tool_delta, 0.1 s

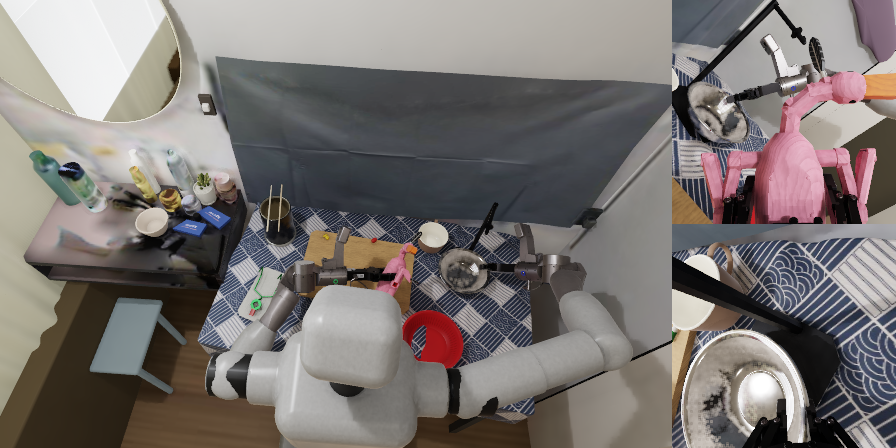R 499 1184 623, -44 78 44, 89 46 6, 16. L 168 1047 532, 100 4 5, 6 -77 -63, 62. Camera 1243, 0 83 56, 100 0 0

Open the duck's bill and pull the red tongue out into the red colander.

R501498479500501500501 L497488509506490500459
